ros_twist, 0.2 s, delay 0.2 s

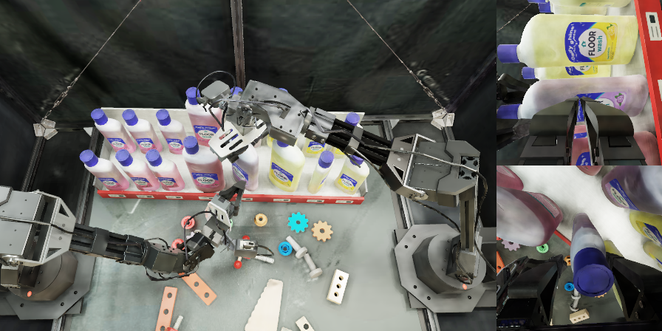R 231 0 195, 12 10 -99, 66 -75 0, 53. L 172 2 136, 80 -58 -14, -11 8 -99, 0. Camera -140 -20 875, 44 1 -90, -1 -100 -2

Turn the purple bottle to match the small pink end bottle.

right_twist: {linear: {x: 0.000, y: 0.000, z: -0.006}, angular: {x: 0.00, y: 0.00, z: 0.00}}
right_gripper: {position: 0.053}
left_twist: {linear: {x: 0.000, y: -0.004, z: 0.001}, angular: {x: 0.00, y: 0.00, z: 0.00}}
left_gripper: {position: 0.000}
